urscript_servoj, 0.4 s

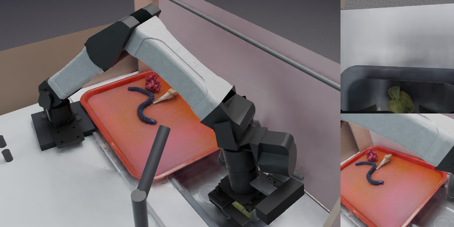R joints -59 139 108 -41 -1 25, 277 -412 -24, 17 -24 -95, -98 -12 -14, 72. Camera -44 -704 557, 36 69 -63, 88 -47 0
servoj([-1.0242, 2.4344, 1.8869, -0.7208, -0.0185, 0.4435])
rq_move(6)

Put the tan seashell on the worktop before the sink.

servoj([-1.0832, 2.3283, 2.0647, -0.9150, -0.0324, 0.4006])
